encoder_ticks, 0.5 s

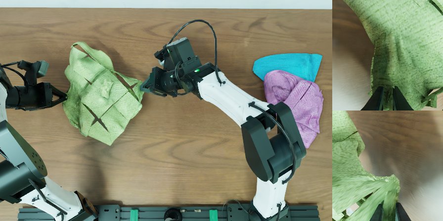R joints 31 116 82 -20 -38 43, 375 86 112, 9 76 -64, 4 -65 -76, 10. L joints 30 107 80 -66 42 32, 340 330 125, 31 -57 -76, -7 -81 58, 9. Camera 20 36 908, 33 -2 -94, -1 -100 2
2397,3370,2978,1817,1618,2536,10,2395,3266,2953,1297,2522,2413,9

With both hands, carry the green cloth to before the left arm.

2408,3447,2921,1912,1648,2548,0,2406,3366,2870,1410,2505,2414,0
